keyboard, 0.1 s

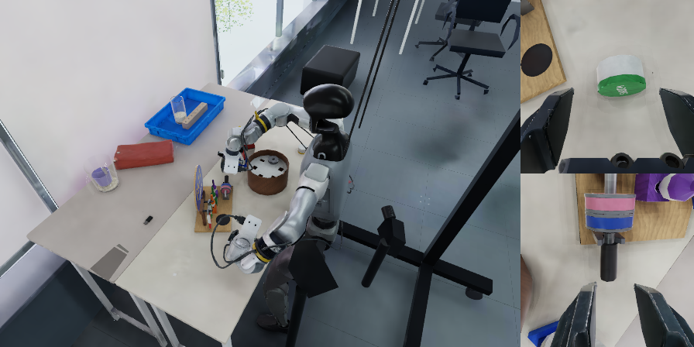R -119 886 907, -23 97 1, -97 -23 -3, 27. L -33 896 615, 10 66 75, 91 25 -34, 63. Camera 966, 1 70 71, 100 -1 0

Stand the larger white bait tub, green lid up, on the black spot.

R> x1 L> s1
